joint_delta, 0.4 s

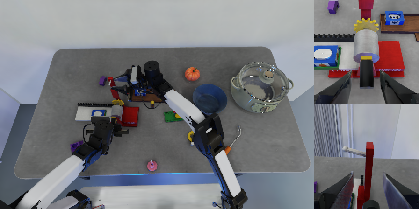R joints 36 139 122 5 -52 -13, 465 172 230, 6 99 -14, 100 -6 2, 37. L joints -29 65 37 -11 -21 -16, 324 191 132, 76 -4 -65, -5 -100 0, 36. Camera -2 3 914, 47 -1 -88, -3 -100 0

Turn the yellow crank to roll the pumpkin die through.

R508517527490511507499 L509530498535513511501
